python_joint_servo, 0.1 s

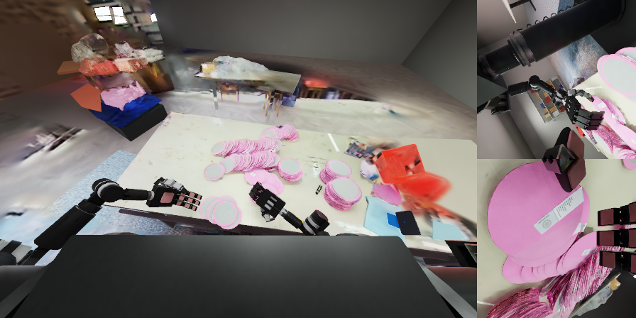R joints 103 -84 -104 -55 -49 -53 17, 480 -150 74, 8 76 -64, 98 7 21, 71, tips -28 90 163, -15 162 187, -19 187 165, -16 207 137. L joints 53 42 130 91 -73 -65 94, 424 277 242, 60 -80 6, 41 37 83, 117, tips -31 -93 163, 54 -218 211, 49 -243 185, 45 -260 152. Torso joints 17. Base. Camera 108 -2 932, 65 0 -76, 0 -100 0
right.servo_j([1.797, -1.462, -1.812, -0.951, -0.852, -0.929, 0.291])
right.gripper.move(0.071)
right.move_thumb(-0.028, 0.090, 0.163)
right.move_index(-0.015, 0.162, 0.187)
right.move_middle(-0.019, 0.187, 0.165)
right.move_ring(-0.016, 0.207, 0.137)
left.servo_j([0.928, 0.736, 2.267, 1.591, -1.276, -1.139, 1.634])
left.gripper.move(0.117)
left.move_thumb(-0.031, -0.093, 0.163)
left.move_index(0.054, -0.218, 0.211)
left.move_middle(0.049, -0.243, 0.185)
left.move_ring(0.045, -0.260, 0.152)
torso.move(0.017)
base.move(0.000, 0.000, 0.000)

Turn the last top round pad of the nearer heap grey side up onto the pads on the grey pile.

right.servo_j([1.730, -1.514, -1.760, -0.928, -0.801, -0.938, 0.140])
right.gripper.move(0.070)
right.move_thumb(-0.029, 0.090, 0.163)
right.move_index(-0.015, 0.163, 0.188)
